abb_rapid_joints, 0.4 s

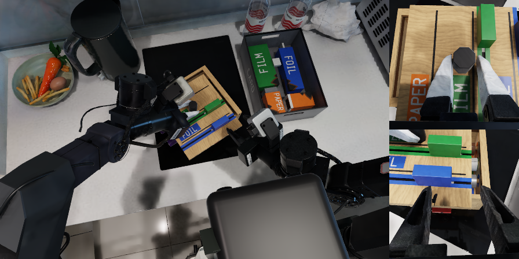R joints 51 88 -25 -46 -31 0, 306 -108 191, 81 34 -47, 39 -92 1, 44. L joints -36 109 -79 1 -20 29, 387 -8 180, 27 -74 -62, -94 -35 1, 20. Camera 162 40 743, 29 -7 -96, -24 -97 0
T_ROB_R: MoveAbsJ [50.9,87.5,-25.3,-46.3,-30.9,0.4], vmax, fine, tool0;
T_ROB_R: g_MoveTo 43.6;
T_ROB_L: MoveAbsJ [-36.0,109.3,-78.7,0.9,-19.5,29.4], vmax, fine, tool0;
T_ROB_L: g_MoveTo 19.6;

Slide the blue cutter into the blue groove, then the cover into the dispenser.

T_ROB_R: MoveAbsJ [38.4,76.7,-25.0,-30.1,-19.6,0.0], vmax, fine, tool0;
T_ROB_R: g_MoveTo 42.4;
T_ROB_L: MoveAbsJ [-39.6,108.3,-73.2,-4.6,-16.6,27.5], vmax, fine, tool0;
T_ROB_L: g_MoveTo 0.0;
